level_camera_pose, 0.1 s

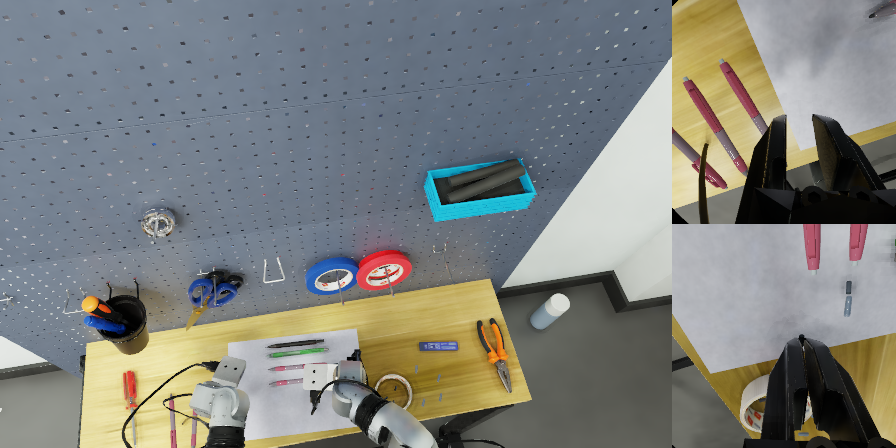R 37 1093 225, 1 99 16, 4 -16 99, 3. L -205 1085 171, 5 100 8, 97 -3 -24, 19. Camera 1132, 1 87 49, 100 -1 0
R509773306501599516504484599003 L449771293505600508597497476019

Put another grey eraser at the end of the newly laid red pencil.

R506774309501598519498481598000 L444772290502600506600498493020
